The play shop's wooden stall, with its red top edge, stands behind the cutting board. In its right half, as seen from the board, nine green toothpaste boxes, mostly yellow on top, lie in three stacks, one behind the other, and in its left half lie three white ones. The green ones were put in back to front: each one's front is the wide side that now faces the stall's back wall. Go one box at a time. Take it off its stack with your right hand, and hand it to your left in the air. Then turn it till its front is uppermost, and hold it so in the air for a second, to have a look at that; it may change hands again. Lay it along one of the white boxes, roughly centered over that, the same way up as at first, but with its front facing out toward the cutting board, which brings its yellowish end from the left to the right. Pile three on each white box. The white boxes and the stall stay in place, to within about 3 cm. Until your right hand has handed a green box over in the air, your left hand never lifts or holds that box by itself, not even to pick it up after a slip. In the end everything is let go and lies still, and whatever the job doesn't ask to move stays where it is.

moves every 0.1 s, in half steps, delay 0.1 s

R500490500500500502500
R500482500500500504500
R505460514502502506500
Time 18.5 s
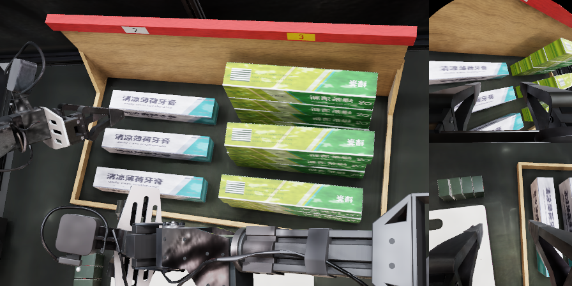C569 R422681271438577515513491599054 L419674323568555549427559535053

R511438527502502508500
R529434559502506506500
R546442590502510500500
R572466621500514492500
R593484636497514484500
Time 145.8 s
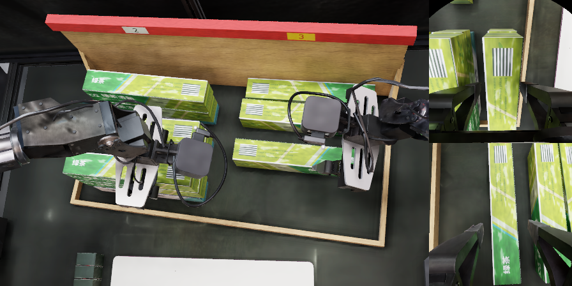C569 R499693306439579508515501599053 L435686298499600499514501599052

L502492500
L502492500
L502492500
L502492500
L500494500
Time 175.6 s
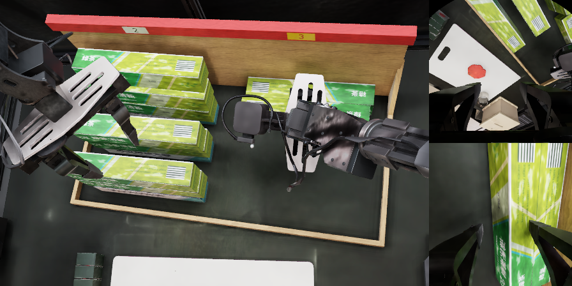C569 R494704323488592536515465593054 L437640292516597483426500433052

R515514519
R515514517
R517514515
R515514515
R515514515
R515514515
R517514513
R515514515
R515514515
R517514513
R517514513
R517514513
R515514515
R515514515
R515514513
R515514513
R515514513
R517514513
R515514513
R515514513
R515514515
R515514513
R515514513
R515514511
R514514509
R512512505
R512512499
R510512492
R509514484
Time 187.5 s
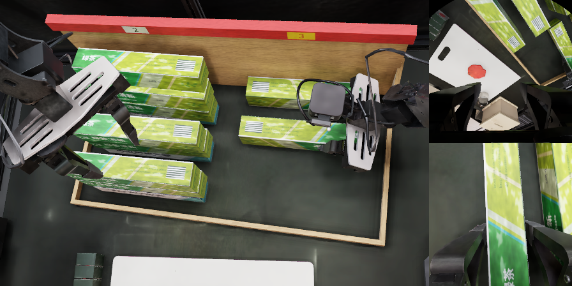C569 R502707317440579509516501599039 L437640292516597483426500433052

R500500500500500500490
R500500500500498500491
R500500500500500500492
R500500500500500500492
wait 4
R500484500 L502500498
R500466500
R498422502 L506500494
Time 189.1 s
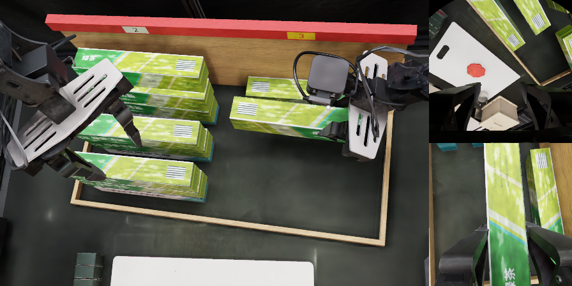C569 R501681314441580510522504597033 L438640291516597482426500433052

R402342429510526502490 L515498481
R390360419512532503490 L515496483
R376398412514536503490 L513496487
R365426410516536505490 L512496489
R362452417516536505490 L508496492
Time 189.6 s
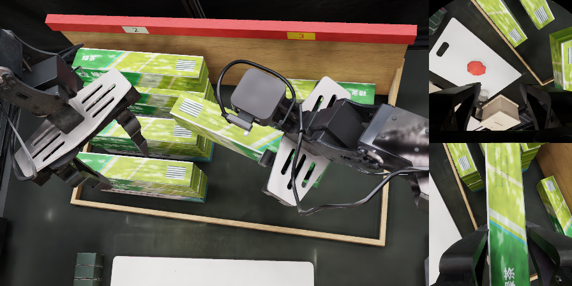C569 R480656296448581526550504587033 L440641288516597482426499433052

R364464421514534505490 L506494494
R377468436514530505490 L506494494
R389470447512528505490 L506494494
R414472466508520506490 L506494494
R435474479506512506490 L504496494
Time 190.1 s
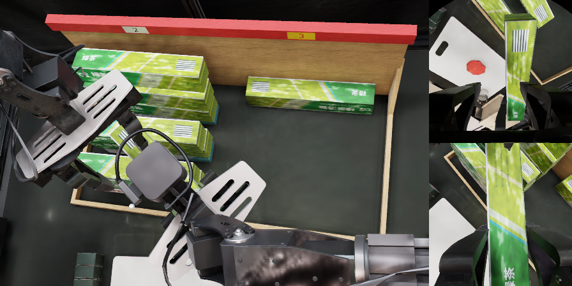C569 R456654280459580543572499570033 L441641288516597482426500433052

R458474494504506508490 L502498496
R472474499504502508490
R482474499502498508490
R484474497502498508490
R486474497502498508490
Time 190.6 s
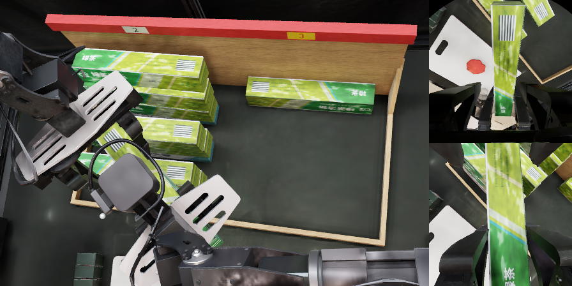C569 R451654279462580546575498566033 L441640287516597482426500433052

R486476497502498508490
R488474497502498508490
R490480496502498506490
R492486496
R496492498
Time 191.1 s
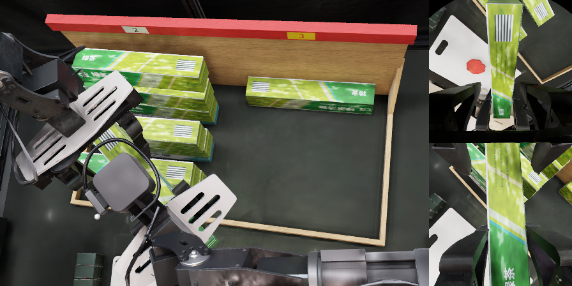C569 R449651279460579547575498567033 L441640287516597482426500433052

R498494500
R500496500
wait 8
L498506504502500502500
L496512508506500506500
L493526512513500511500
L487540515519502517500
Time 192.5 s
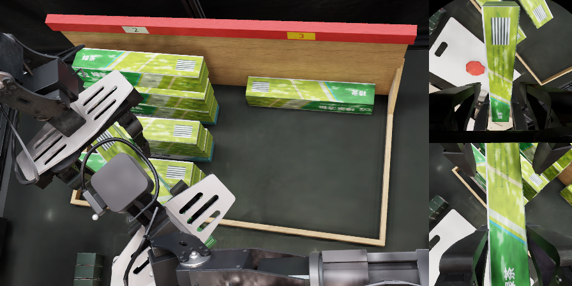C569 R449650278459578547574499567033 L441641288515598484426501433052

L485548517521502521500
L481554517521500523500
L483544515517500519500
L485536511513500515500
L490524508508500510500
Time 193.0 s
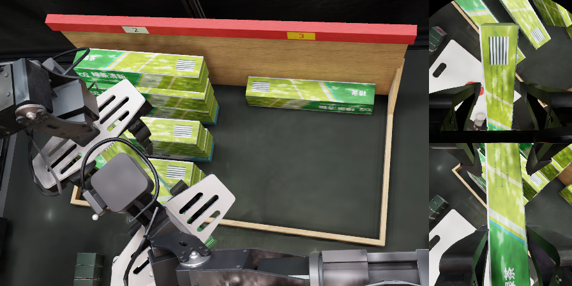C569 R449650278459578547574499567033 L438648291504600498426501433052

L492516504504500508500
L494512502
L496510502
L496508502
L496506502
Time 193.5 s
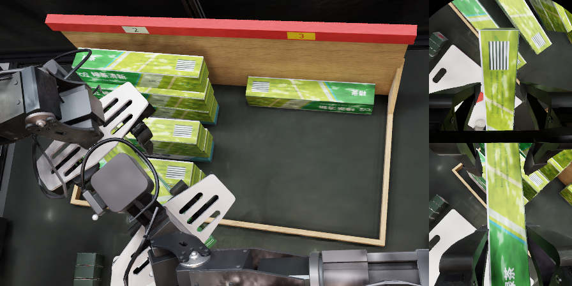C569 R449650278459578547574499567033 L438650292501600500426501433052

L496506500500500502471
L498506500500500502471
L498504500500500500483
L500502500500500500490
L500502500500500500491
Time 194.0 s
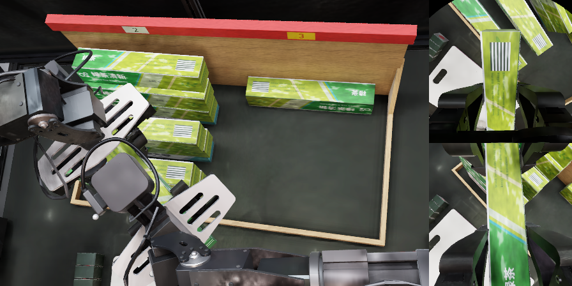C569 R449651278459578547575499567033 L437651292500600500426500433033

L500502502500500500491
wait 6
R500498500500500500521
R500500500500500500521
R500500500500500500515
L502496498
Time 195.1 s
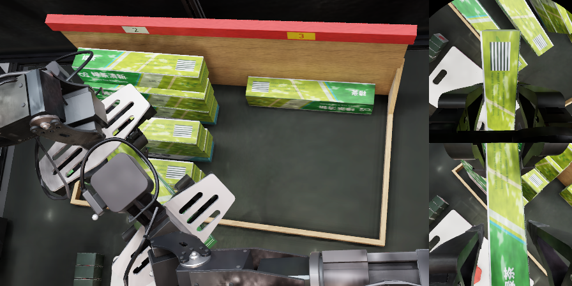C569 R449650279458578547574499567052 L437651292499600500426500433033

hold
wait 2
R504490496
R508478494
R514456491
R522444493
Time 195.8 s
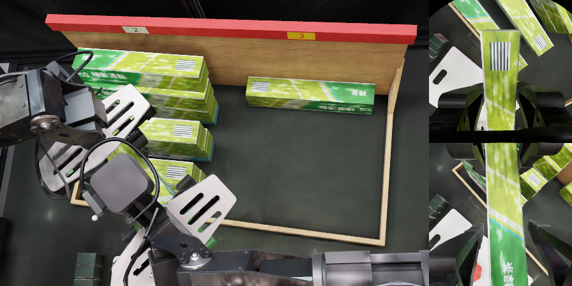C569 R450648278459578547575499567052 L437651292499600500426500433033

R532452502500494502500 L500498500500506498490
R541466516502490504500 L500498502500510498490
R550494534502486504500 L502496500502522498490
R556518549502484504500 L502496500502534498490
R565532563502480506500 L504490500507546488490
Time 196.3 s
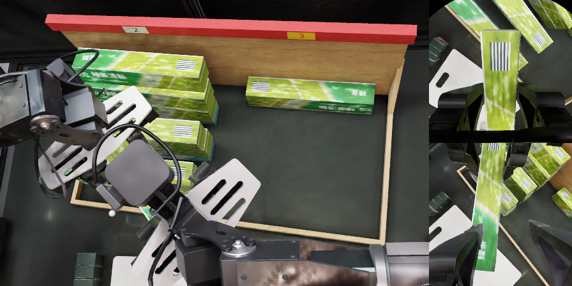C569 R458640279452576544568500573052 L437651292500600500420500440033

R571538565502476506500 L508486502513554477490
R573540567502474508500 L508478500516560459490
R575542568500472508500 L508468500517564445490
R573542565500472510500 L510464500512562427490
R573540565499472512500 L510466502508560420490
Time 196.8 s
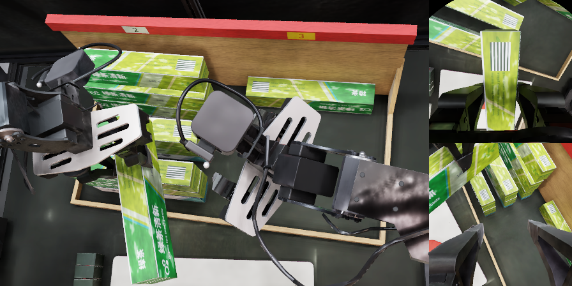C569 R474645293439571535548499588052 L440650291526596504405526484033

R565538559495474512500 L510466510500550412490
R561536555493478512500 L510466508492544408490
R548534544491480512500 L508468504482530415490
R527526523488490509500 L506474506483512439490
R523524519488490509500 L506476504477508443490
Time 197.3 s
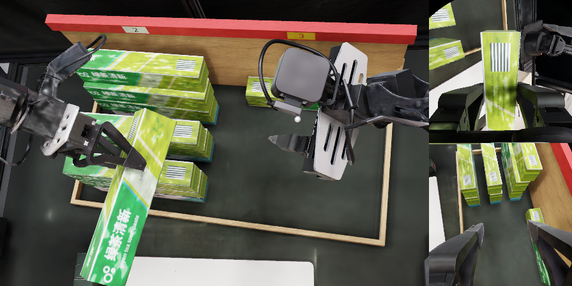C569 R487649306427565522526496596052 L443645291575564481439577518033

R510522510490492504500 L504480500484506457490
R515522515490494504500 L502480506479500449490
R511520512492490504500 L502482506477498441490
R506520508492490502500 L502488506473496441490
R502516508492496502500 L502496510472494449490
